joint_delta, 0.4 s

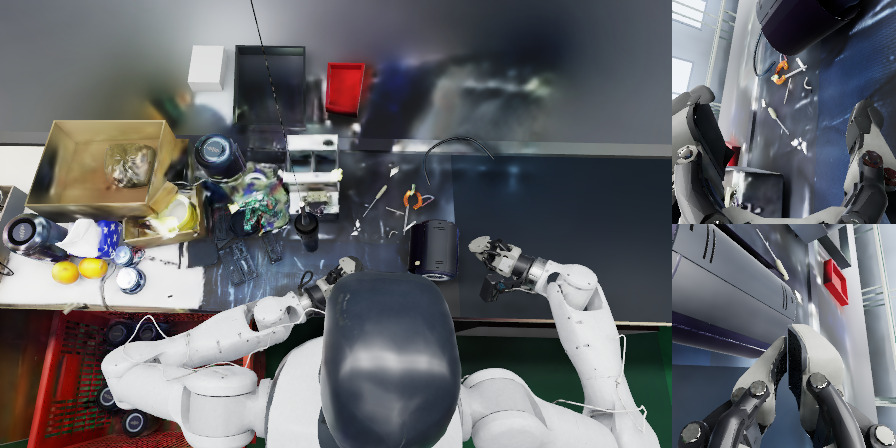R joints -120 -24 117 -108 -108 -27 -47, 371 -289 150, 48 83 -30, 56 -2 83, 0. L joints 69 -34 -26 -129 117 4 -6, 292 -5 120, 49 -86 -18, -49 -10 -87, 86. Camera 79 44 1219, 30 1 -95, 2 -100 -1

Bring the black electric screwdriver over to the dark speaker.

R551556438539638389520500 L596628462456327606600499
